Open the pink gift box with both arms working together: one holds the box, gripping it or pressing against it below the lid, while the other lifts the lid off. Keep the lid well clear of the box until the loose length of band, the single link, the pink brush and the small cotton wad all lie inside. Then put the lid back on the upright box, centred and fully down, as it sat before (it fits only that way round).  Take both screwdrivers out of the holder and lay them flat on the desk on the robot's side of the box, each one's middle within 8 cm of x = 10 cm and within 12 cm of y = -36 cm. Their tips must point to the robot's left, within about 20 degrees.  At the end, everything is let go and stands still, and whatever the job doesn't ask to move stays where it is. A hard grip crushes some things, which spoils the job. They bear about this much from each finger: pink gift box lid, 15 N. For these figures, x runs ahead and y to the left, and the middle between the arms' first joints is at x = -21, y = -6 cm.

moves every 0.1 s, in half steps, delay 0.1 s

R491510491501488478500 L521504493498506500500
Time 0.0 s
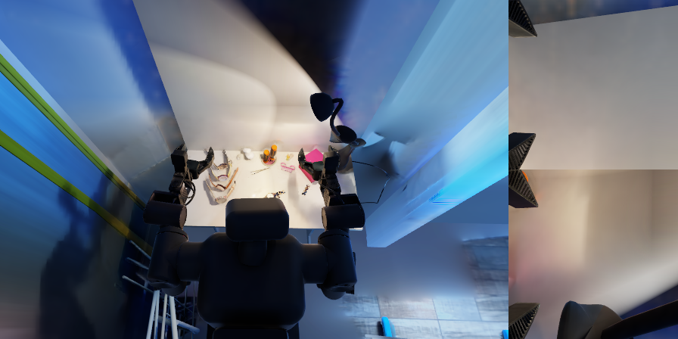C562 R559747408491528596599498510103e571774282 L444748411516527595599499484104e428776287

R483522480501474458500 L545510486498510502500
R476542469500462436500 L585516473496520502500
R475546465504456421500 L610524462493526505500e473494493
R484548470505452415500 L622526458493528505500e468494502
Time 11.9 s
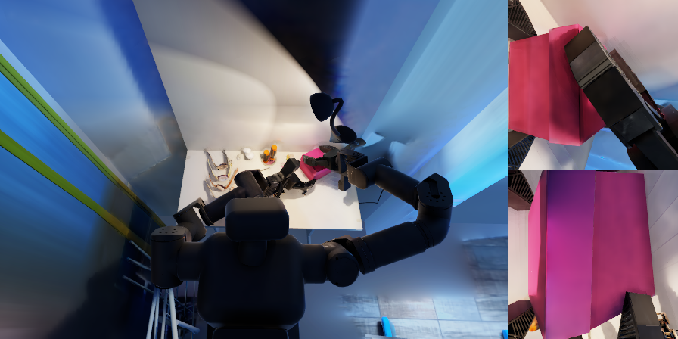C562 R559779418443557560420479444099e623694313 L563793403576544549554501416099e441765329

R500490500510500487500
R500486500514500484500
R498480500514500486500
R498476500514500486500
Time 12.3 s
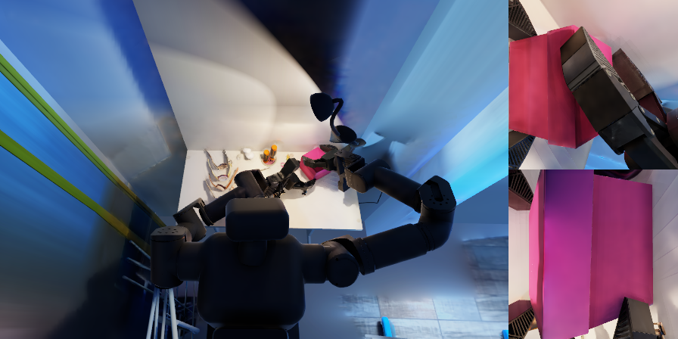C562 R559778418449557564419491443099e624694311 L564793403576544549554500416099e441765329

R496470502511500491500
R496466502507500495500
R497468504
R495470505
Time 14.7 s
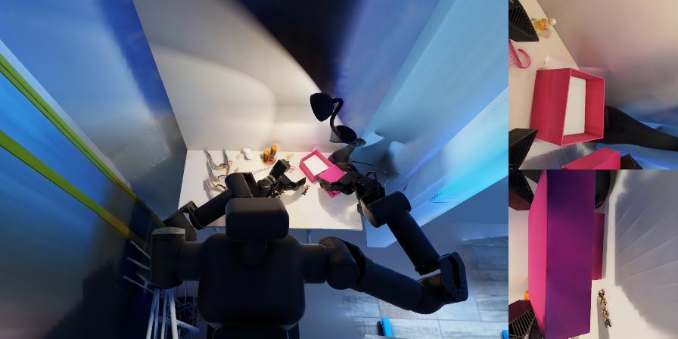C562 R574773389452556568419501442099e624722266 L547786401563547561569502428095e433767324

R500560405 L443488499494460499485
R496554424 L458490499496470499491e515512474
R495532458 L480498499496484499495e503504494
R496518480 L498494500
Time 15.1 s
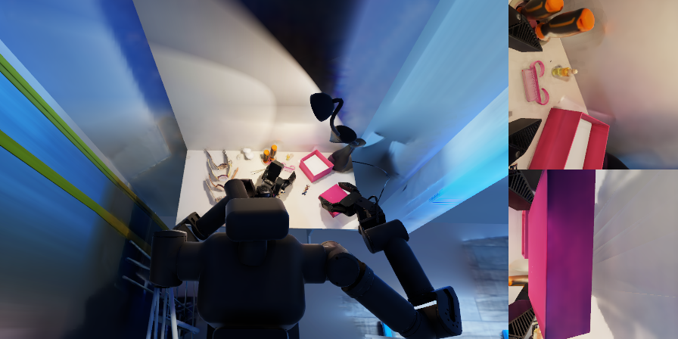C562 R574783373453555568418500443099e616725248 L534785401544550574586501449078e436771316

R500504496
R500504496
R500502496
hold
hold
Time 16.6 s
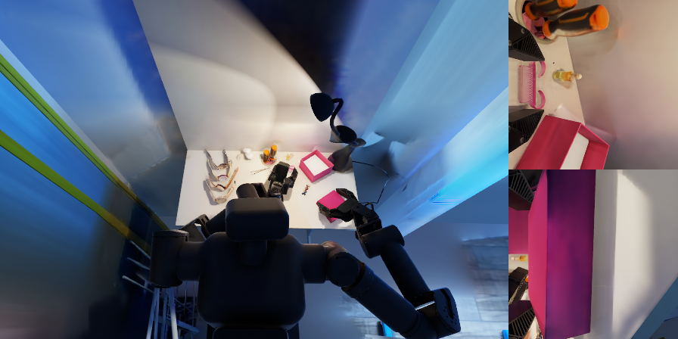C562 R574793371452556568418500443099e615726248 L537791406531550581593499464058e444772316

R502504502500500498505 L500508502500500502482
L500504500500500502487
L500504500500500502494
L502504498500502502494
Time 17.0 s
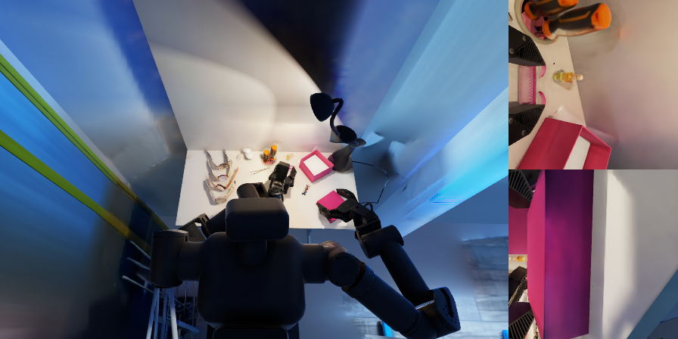C562 R574793371452556568418500443103e615726248 L537792407531550581594500465047e444771317

L502504498500502500494
L500504500500500500504
hold
hold
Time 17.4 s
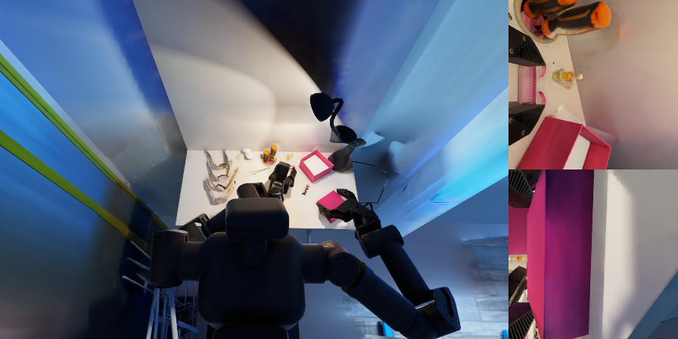C562 R574793371453556568418500443103e616726248 L538792407531550581593500464047e444771317

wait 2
R498482500 L498468496498504502500
R498464502 L497434492498508502500
R496452499494512501500 L508388499498528500500
R495452493488524500500 L516366502494546503500e477440606
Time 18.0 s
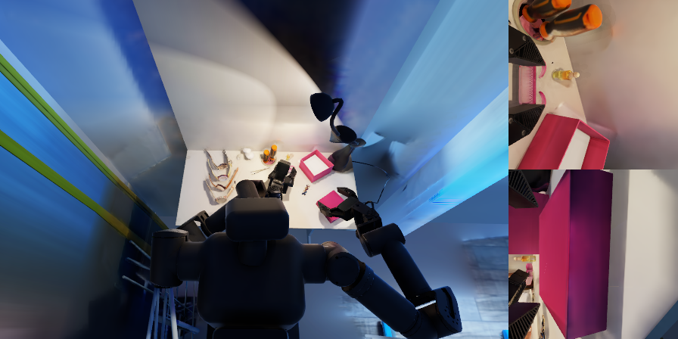C562 R574789371454557568417499444103e616726249 L538786404536554576590501457047e444769321

R480464501484530500492 L553394524499548504500e497420621
R473480511482536498492 L595438534501544506500
R460484517477544497479 L623474517495546509500
R448486521471552498482 L629476512497546506500e556390590
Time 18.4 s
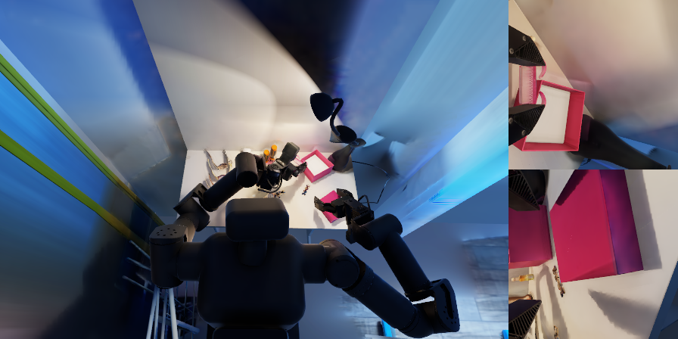C562 R571785371473568569405493469096e618727255 L553773404557560556570500428047e445756340

R446492517464562499475e567434683 L591492515500530504500e534412564
R449502510455572496483e564238782 L553508518502518504500
R459520497445578493478e500178837 L525532507500510504500
R484540482434592484484e432210841 L509538505e495490507
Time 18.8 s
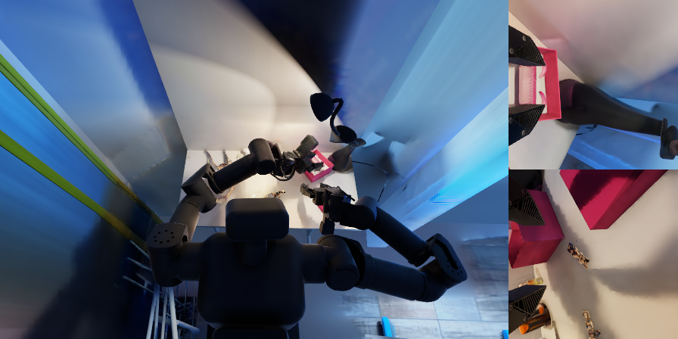C562 R557779377486575565401484497069e626716282 L569775406566563542554499416047e452742351

R499552478433594478483e389284806 L504524498500500500514e489490507
R489552479441586477489e370364762 L496506502502500502506
R483540480459556481494e395432676 L500492504
R478522487483520490500e442480584 L502494502
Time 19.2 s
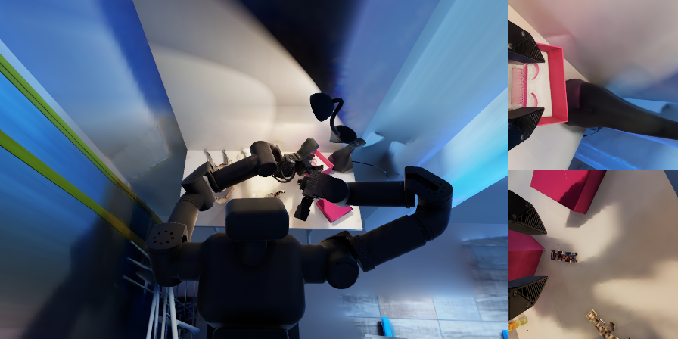C562 R556783376514592538410496544050e619685319 L570780406565564541554500416054e451740352

R490508497 L502492502
L502492502
L502494500
L502496500
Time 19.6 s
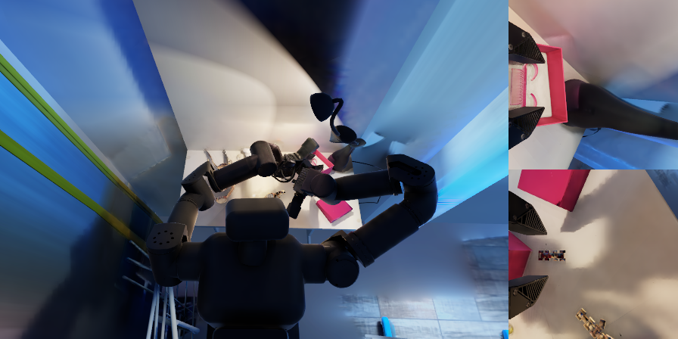C562 R554785375518593533412500548050e612683328 L570780406565563542554500416053e451740352

hold
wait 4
L487464492
L474428483
R510522515500502500483 L450434488
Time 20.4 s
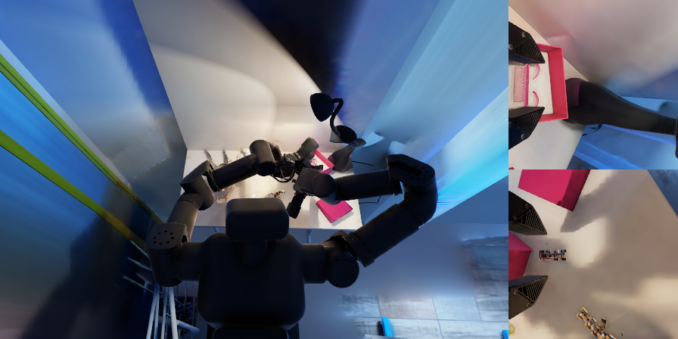C562 R554785375518593533413500549050e612683329 L568775404565564541553500415053e449740352

R516544528500502500483 L431466493501502496500
R517546520498502498484 L394486493e393504495
R511536507498502498491 L371486488500500498500e373504488
R504528501 L361484497504500498500
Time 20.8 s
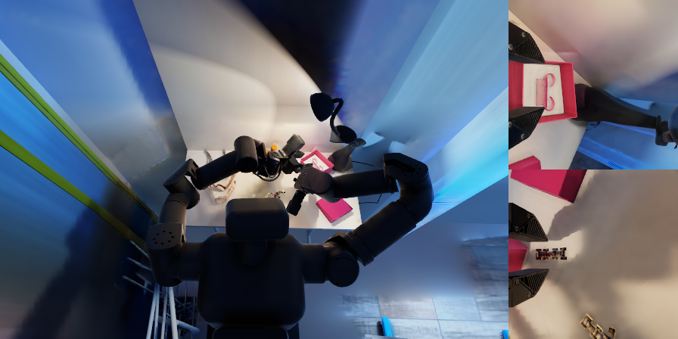C562 R556792379519593533413500550032e611685331 L552767401567562540552499414053e434739352

R502524500 L358490496
R502514498 L357502502502500500500
R502504498 L358508510502502498500
L355522518500500498504e384492426
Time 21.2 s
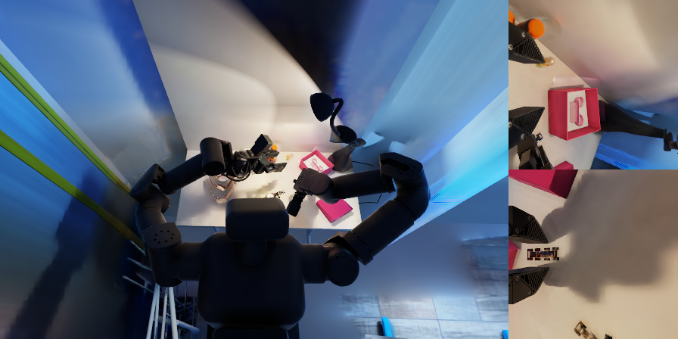C562 R557796380519593532414500550029e610687333 L522764401571559539549500413053e405737342

L354528524502498500500e397488418
L362536525500500500506
L362542527500500500500
L375558550
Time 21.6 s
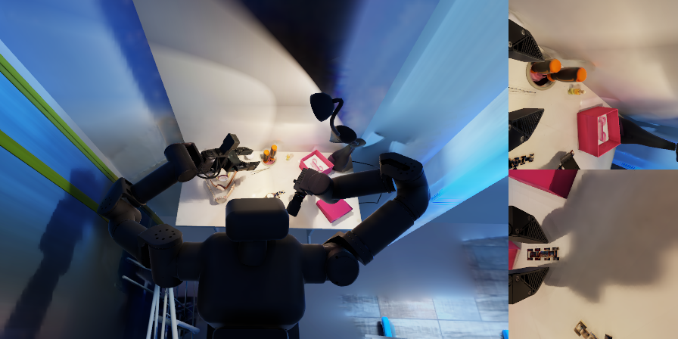C562 R557796380519593532413500550029e610687333 L495768406573556539547501412058e387734329

L387576565498498500500
L421574560
L441570556
R500502498500500500481 L475540529
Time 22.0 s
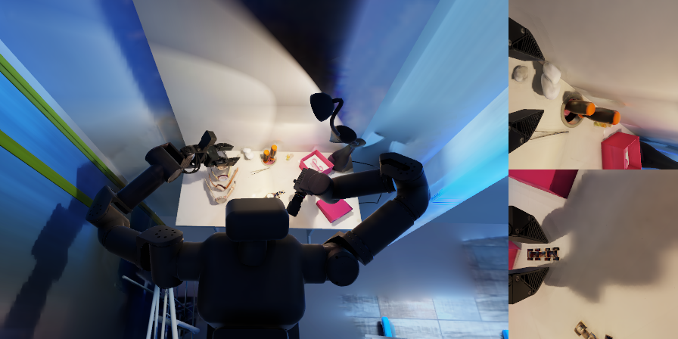C562 R557796380519593533413500550029e610687333 L479779418573556540547501412059e382732324

R500502498500500500481 L493518507e508514499
R502502498500500500486 L502504498e504512498
R501502496498500500495 L502504498
R501502496498500500495 L504504498
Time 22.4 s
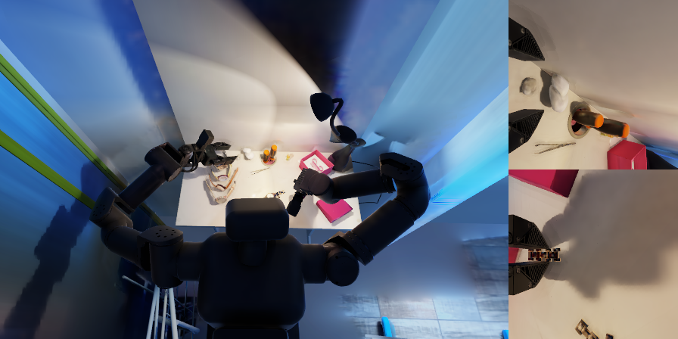C562 R556795380519592533413500550015e610687333 L477782420573556540548501412059e384735324

R502502498500500500495
R500502498500500500504
hold
hold
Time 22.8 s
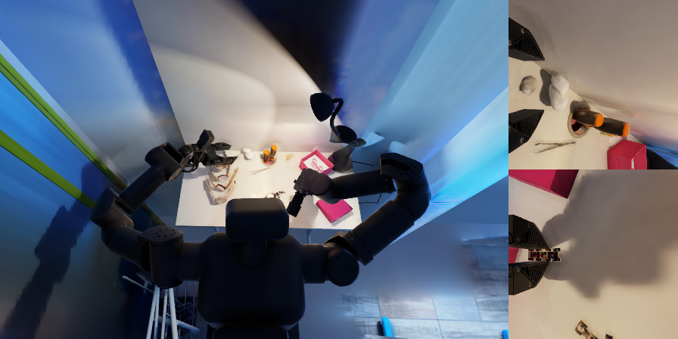C562 R557795380519593533413500550015e610687332 L477782420573556539548500412059e384735324

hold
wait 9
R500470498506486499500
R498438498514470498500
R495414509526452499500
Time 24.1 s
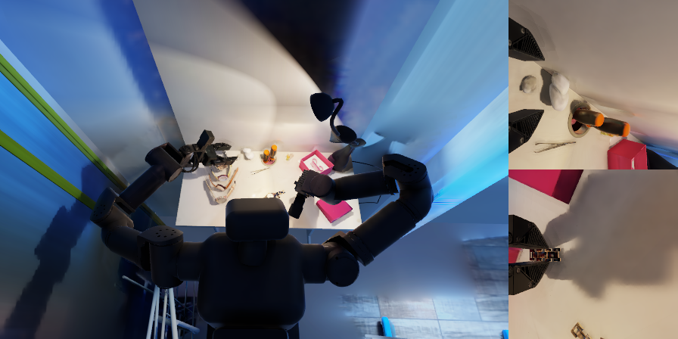C562 R557792378517592536410500543015e612685328 L477783420573556539548500412059e384735324

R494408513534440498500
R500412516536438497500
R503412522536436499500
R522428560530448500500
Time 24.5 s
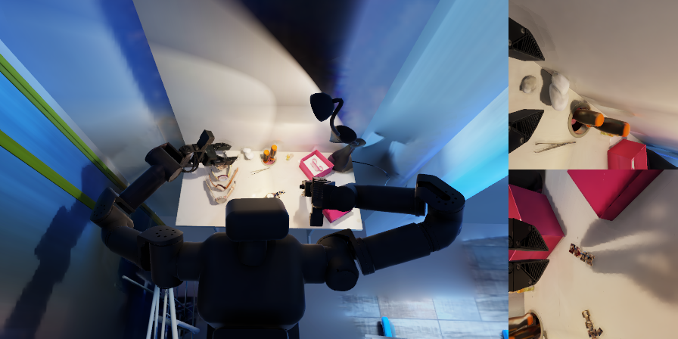C562 R556776379493580559400498492009e624684307 L477783420573556539548500412059e384735324

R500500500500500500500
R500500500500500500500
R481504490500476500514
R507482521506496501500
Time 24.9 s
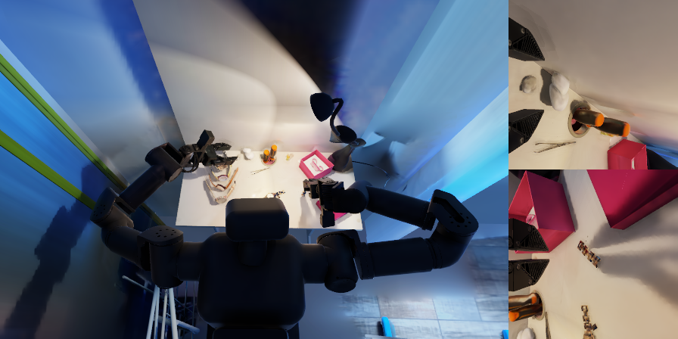C562 R555775380487579560402497482011e627689298 L477783420573556539548500412059e384735324

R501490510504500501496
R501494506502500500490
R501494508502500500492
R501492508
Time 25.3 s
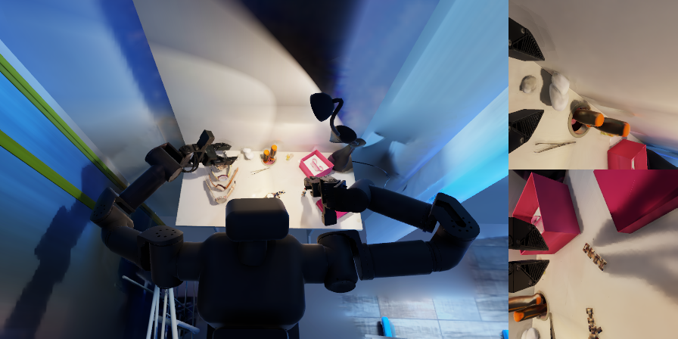C562 R556774381486578561402497481009e628691297 L477783420573556539548500412059e384735324

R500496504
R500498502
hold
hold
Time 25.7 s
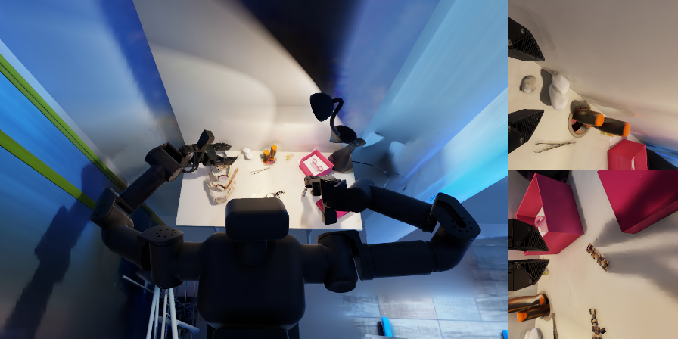C562 R556773382486578561402497482009e626688299 L477783420573556539548500412059e384735324

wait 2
R500510498490514501500
R499518494480526501500
R497534490466538500511
R496544486458550503511
R495546489456552502515
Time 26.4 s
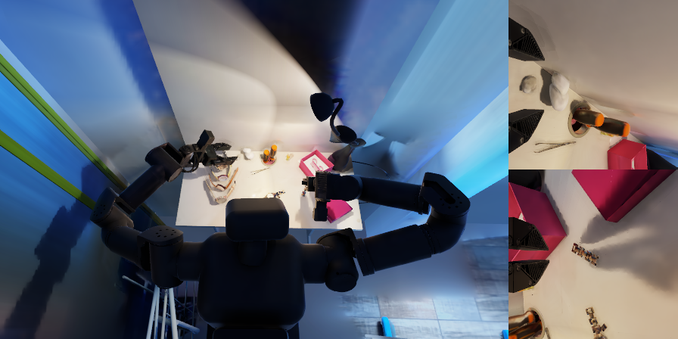C562 R556779380500590544401493513017e620679312 L477783420573556539548500412059e384735324

R494546487456552502510
R496556499468540500508
R496570502476528501505
R500560498486514502500
